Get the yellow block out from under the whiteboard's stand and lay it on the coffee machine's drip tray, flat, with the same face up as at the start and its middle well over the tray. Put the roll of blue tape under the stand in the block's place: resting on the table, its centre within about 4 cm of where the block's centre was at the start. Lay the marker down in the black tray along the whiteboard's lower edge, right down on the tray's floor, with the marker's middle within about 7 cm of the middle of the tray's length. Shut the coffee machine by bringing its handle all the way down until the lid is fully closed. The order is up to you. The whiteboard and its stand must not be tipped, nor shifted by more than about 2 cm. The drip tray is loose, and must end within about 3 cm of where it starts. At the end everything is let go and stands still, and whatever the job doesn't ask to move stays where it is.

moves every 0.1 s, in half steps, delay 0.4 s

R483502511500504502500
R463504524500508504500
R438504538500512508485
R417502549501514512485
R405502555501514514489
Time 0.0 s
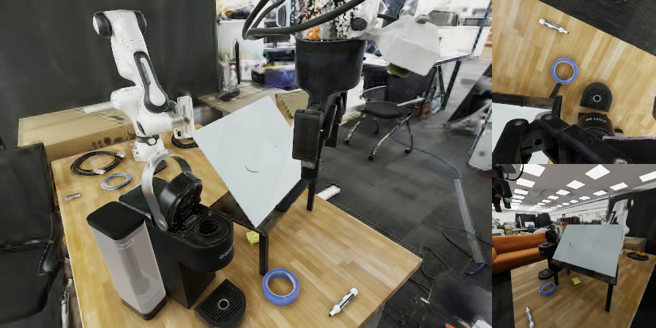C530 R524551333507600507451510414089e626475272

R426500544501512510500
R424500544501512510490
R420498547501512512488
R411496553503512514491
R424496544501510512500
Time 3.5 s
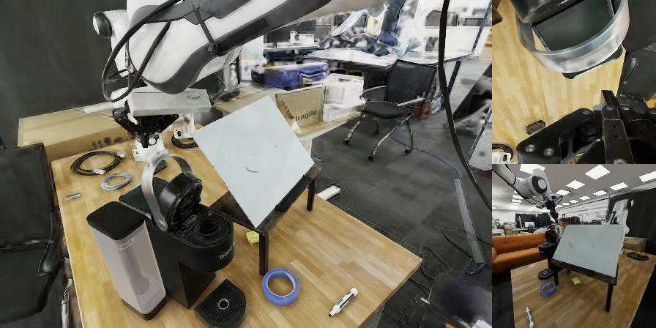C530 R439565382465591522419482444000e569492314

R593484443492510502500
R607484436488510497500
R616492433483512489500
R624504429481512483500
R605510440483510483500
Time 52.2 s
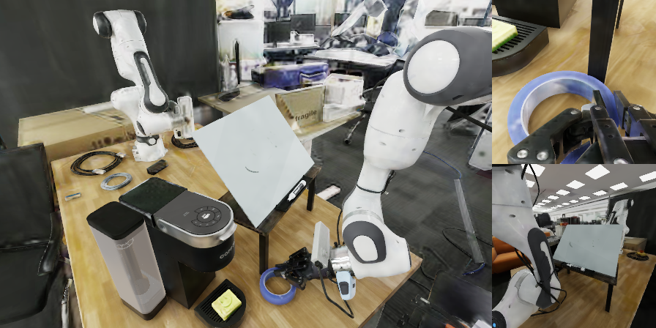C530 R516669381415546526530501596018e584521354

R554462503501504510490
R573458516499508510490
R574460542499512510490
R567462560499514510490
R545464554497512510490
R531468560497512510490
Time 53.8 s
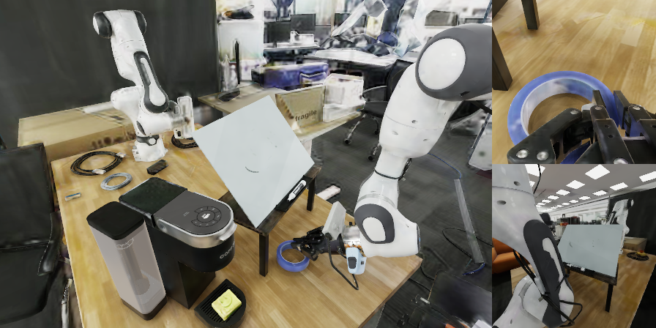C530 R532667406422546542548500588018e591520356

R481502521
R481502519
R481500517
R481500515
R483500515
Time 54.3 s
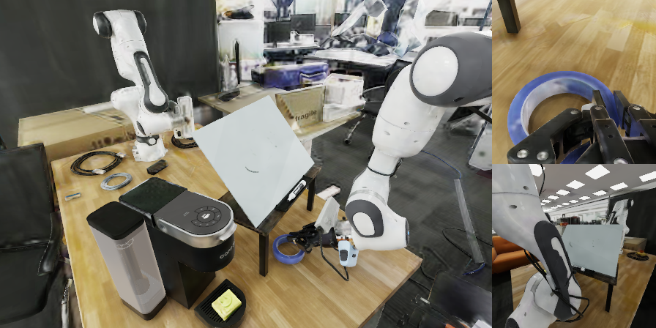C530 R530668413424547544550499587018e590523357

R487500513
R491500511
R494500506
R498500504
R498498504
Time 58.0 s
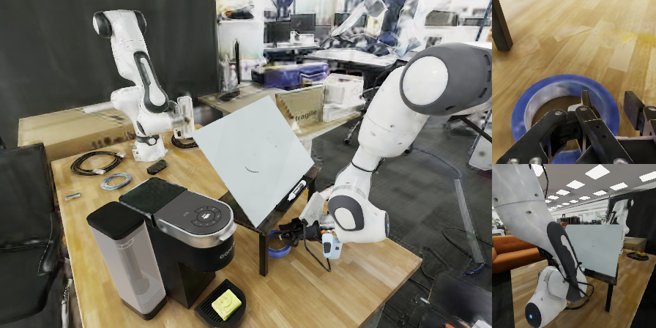C530 R520668420423547544550501587040e586526357

R545438443508502508500
R554454433508502506500
R558466427508502504500
R550470433508500504500
R546488433511498509500
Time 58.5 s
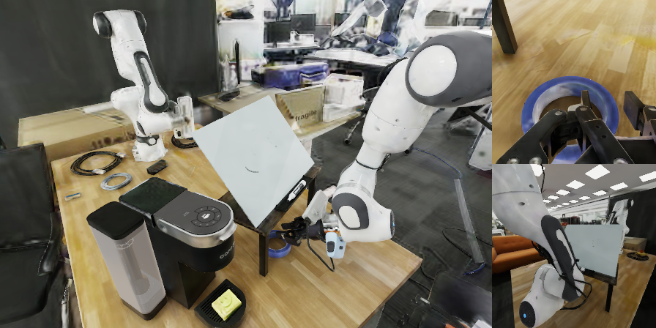C530 R523664417423546545551501586040e587522356

R542504434513496515500
R518516459515498521500
R493528482515498523500
R462528504509498516500
R439526517502498506500
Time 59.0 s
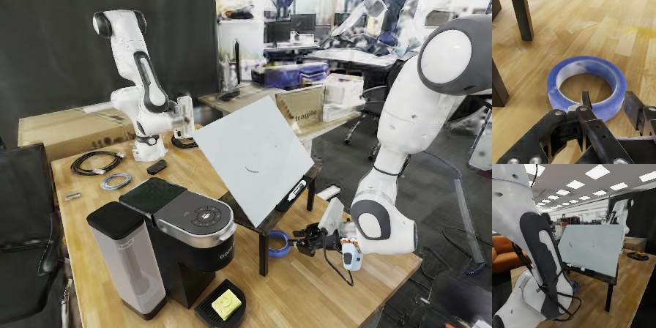C530 R530663407424546545551500586040e590517354

R424512530
R420502539
R420500541
R426500540
R436504536
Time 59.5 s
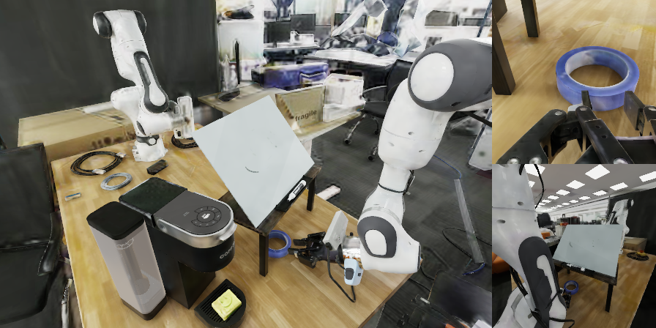C530 R529669404420538547551501586040e590525358

R446506531
R465508520
R481508513
R510492497500500504500
R531474486502500508500
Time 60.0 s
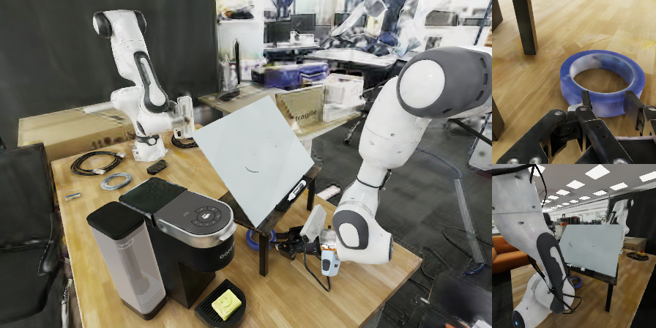C530 R515668411420538547550500586040e585528357

R556470471504498508500
R578466456506496508500
R570464456506494506500
R573454450506494506508
R573444446506496506508
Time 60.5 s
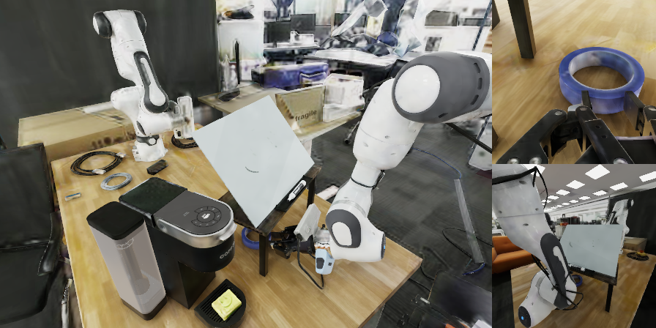C530 R513669412420538547551500586040e584529358

R563442446506496506506
R567436444504496506518
R569430442504496504518
R565430444504496504517
R559430447504496504532
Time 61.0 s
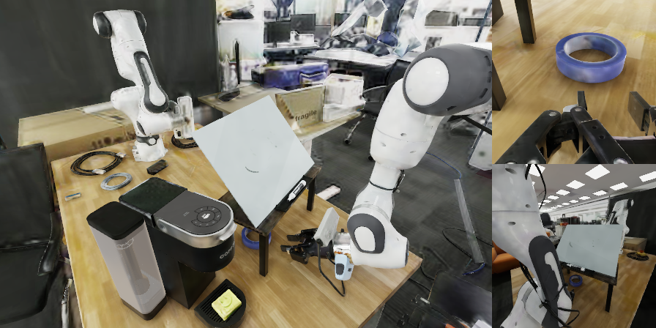C530 R525669407420537547551500586048e589527358

R549434451504496506523
R542440456504496506522
R534444460504496506514
R526450464504496506505
R520452469504496506500
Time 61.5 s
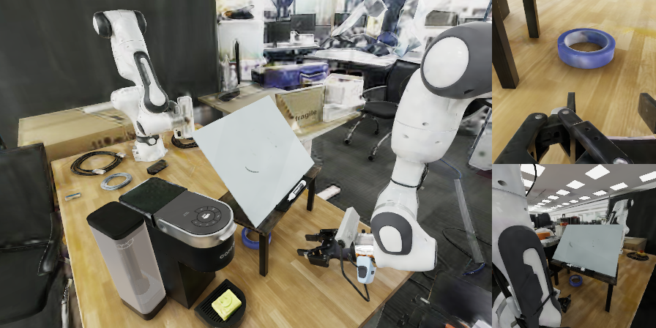C530 R538663400421539547551500586070e594519356

R515456473504496508500
R515460473504496506500
R517462473504496506500
R519464473502496506500
R517464475502496506500
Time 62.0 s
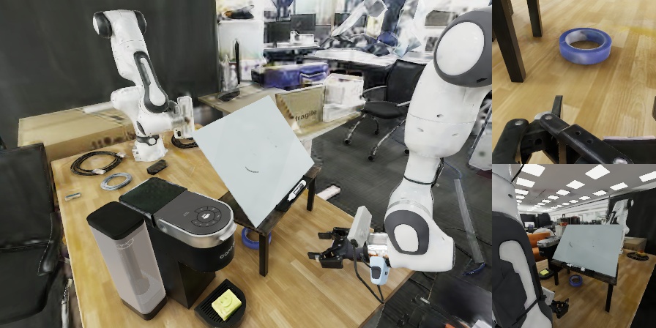C530 R544660396421540547552500586089e597514355

R511464479504496506500
R507464482504496508500
R503466482504496508500
R501466484504496508500
R501468484504496508500
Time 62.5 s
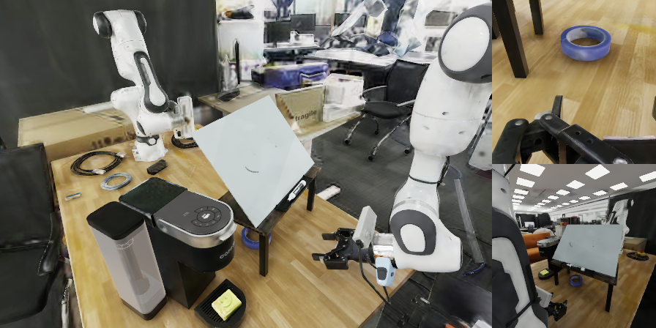C530 R546659394422541547552501586089e598513354

R501466484504496508500
R501466484504496508500
R501466484504496508500
R501468484504496508500
R501468484504496508500
R503472488504498506500
R501476490504498506500
R499478490504498504500
R499478490504498504500
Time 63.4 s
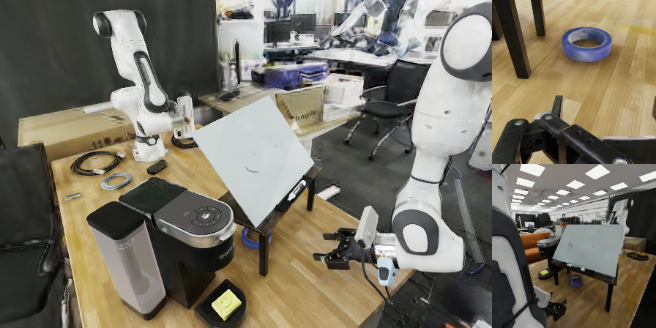C530 R547658394421540547551501586089e598512354

R499480490
R500480492
R500480492
R500480492
R500480492
R500480492
R500484492
R500488494
R498492496
R496496496
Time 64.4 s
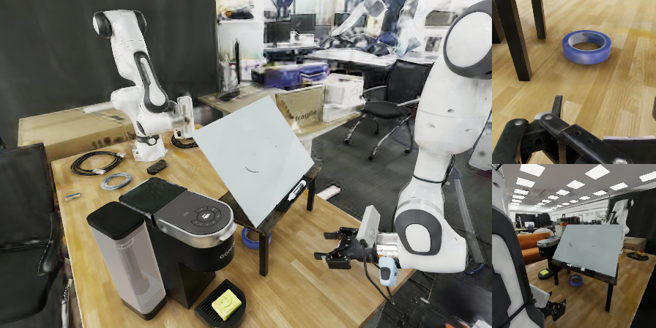C530 R547656393421539547551501586089e599511353

R496498496
R496498498
hold
hold
hold
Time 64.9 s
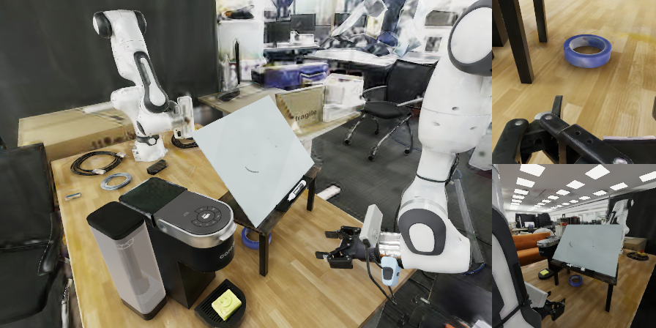C530 R547655392420538547551500586089e600510353

hold
hold
hold
hold
hold
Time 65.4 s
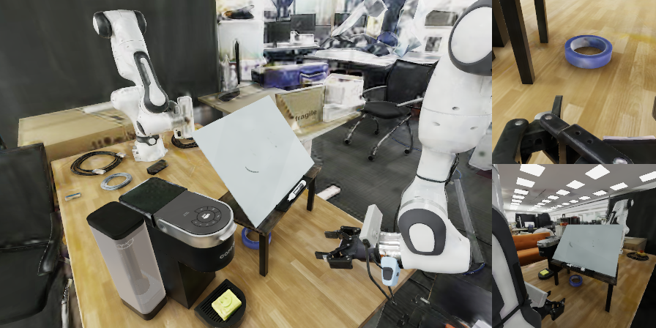C530 R547654392420538547551500586089e600510353

hold
hold
hold
hold
hold
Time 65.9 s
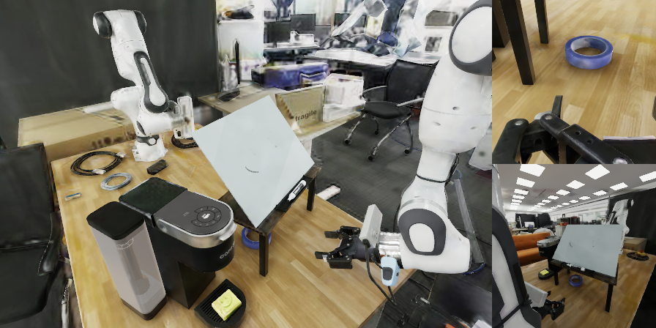C530 R547654392420537547551500586089e600510353

done
